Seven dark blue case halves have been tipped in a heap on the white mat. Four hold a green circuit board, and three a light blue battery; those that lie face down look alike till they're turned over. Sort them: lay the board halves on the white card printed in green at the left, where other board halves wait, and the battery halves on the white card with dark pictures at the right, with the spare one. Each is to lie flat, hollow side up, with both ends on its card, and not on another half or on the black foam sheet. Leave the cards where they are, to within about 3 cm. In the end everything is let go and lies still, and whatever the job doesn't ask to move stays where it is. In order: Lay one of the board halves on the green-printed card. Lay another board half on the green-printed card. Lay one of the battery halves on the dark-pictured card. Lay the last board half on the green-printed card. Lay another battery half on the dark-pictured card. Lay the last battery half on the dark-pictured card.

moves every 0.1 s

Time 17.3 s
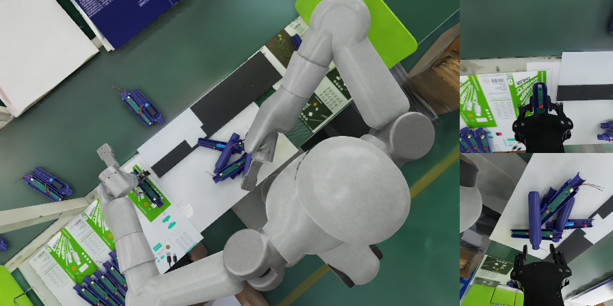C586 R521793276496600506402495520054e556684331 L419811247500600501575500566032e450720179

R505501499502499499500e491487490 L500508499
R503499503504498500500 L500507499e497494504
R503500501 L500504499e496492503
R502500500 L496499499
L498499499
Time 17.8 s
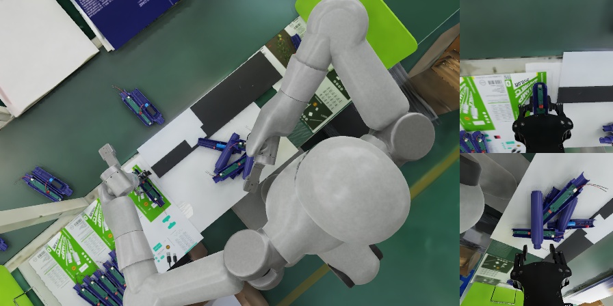C586 R522793277496600508402494518054e553681329 L420813247500600501575500566032e449719180

hold
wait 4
R501509500500501500500 L499499500500500500514
R500519501499502500500 L499499500499500500513
R501526500 L500499500499500500511
R500527500499502500500
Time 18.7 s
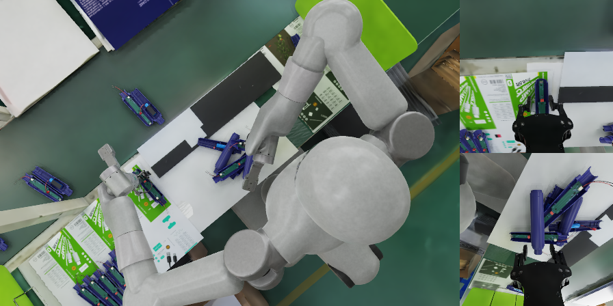C586 R522800277496600508402494520054e552686329 L419812247500600500575500567044e449718180

R500524499e493514496 Le497491502
R500521500e493510496 Le496490502
R500515501 L497497499
R500511500
R499506500500500500460
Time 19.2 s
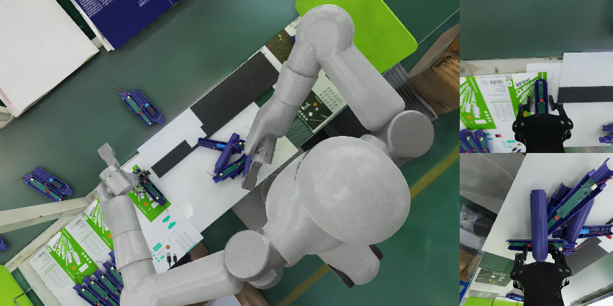C586 R522808277496600508402495521048e550691328 L419812247500600500575500566044e448716181

R499502500500500500460
R499501500500500500460
R499501500500500500464
R499501500500500500464
R499500500500500501464
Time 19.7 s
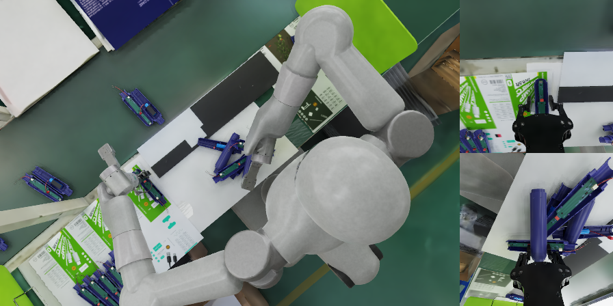C586 R522809277496600508402495521037e550691327 L420812247500600500575500566044e448715180

R499494500 L500491500
R500487500 L500482500
R499476500 L499469501
R499469501 L499461501e498479492
R498472502 L498467502e498480494
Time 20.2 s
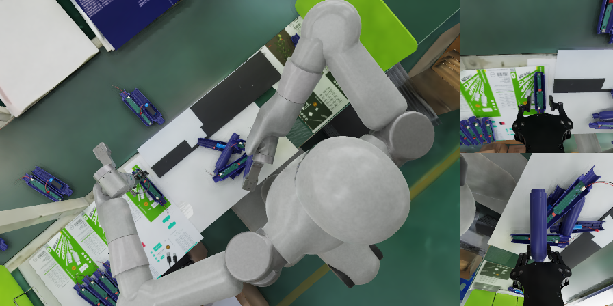C586 R522801277496600507402495521037e552686328 L420801247501600500574499567044e447711178

R498477502 L497476501
R499487501 L499488500
R498495501e500491497 L500496500
Re499494497
hold
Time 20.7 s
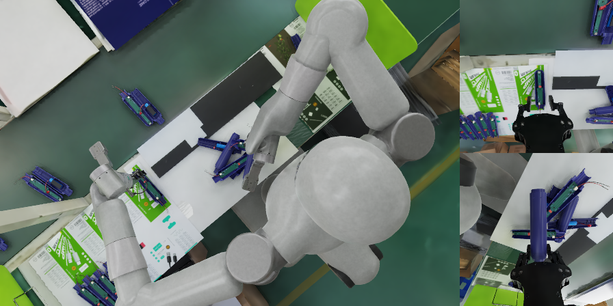C586 R522795277496600508402494521037e554680328 L420795247500600500575500567044e447707177

hold
hold
R492491504499498503490 L508496505505500495500
R484483507497496506490 L515491510509500490500
R478477511497494510490 L516490510509500490500
R476475513497493513490 L515492509509500490500
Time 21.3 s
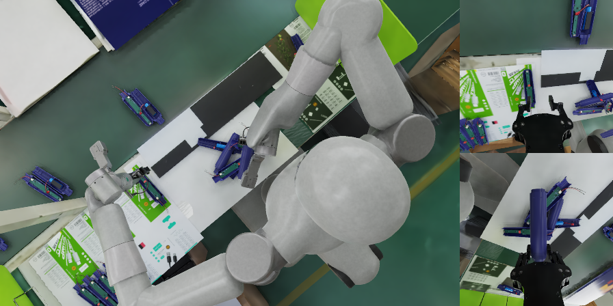C586 R514788279485599502402484514037e559673330 L426792251513598512574482565044e448707175

R483481510497495510490 L511495506506500493500
R483483510497495511490 L509492506506499493500
R479481510495492514490 L517490511509500489500
R479481511495491515490 L516489510510500489506
R480483512495492515490 L516489511510500489506
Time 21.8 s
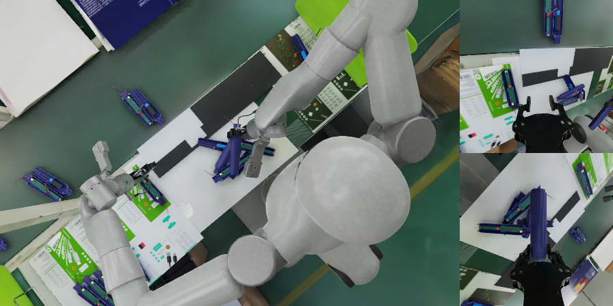C586 R503779284462592491408462502037e572668335 L434787257531591527568459560047e448703173

R482485510494492515490e533506515 L516490511510500488505
R482486510494492516490e533513517 L517490510510500488500
R484490508494492515490 L517489510510499488500
R485492509494492515490 L517491510509499488500
R485492509494492515490e527523513 L517491511509500489500
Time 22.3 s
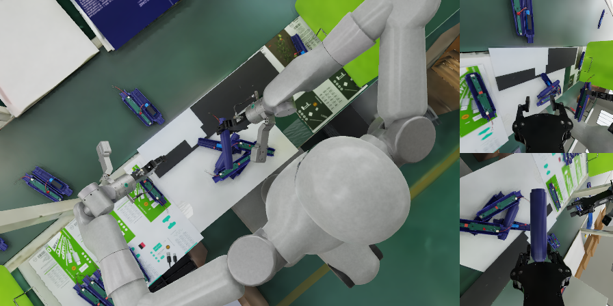C586 R494772287440575473424436491037e586673341 L444781263550575543556434550050e449703172

R486493509494492514490e526529513 L518491512510500489500
R486494508493492515490 L519491512510500488500
R486495508494492515490 L519492511510500488500
R487497508494492514490 L519491511510500488506
R487497508494492514490e511534506 L519492511510501488506e497501508
